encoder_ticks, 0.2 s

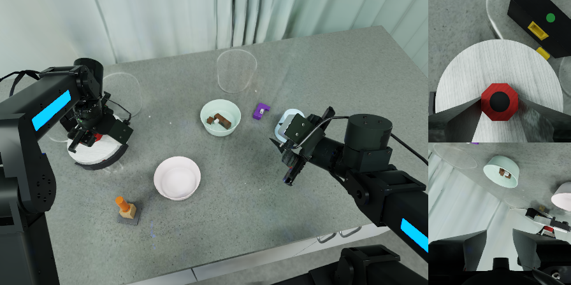R joints -10 55 18 8 -32 -44, 302 -212 218, 81 40 -43, -57 71 -41, 36. L joints -10 134 106 -50 -15 116, 497 213 100, 21 23 -95, 82 -58 5, 40. Camera 28 15 713, 50 -15 -85, -26 -96 1
1936,2674,2257,2142,1685,1546,36,1931,3572,3258,1479,1879,3365,40

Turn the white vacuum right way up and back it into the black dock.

1866,2576,2287,1897,1750,1681,36,1913,3624,3262,1523,1741,3321,0
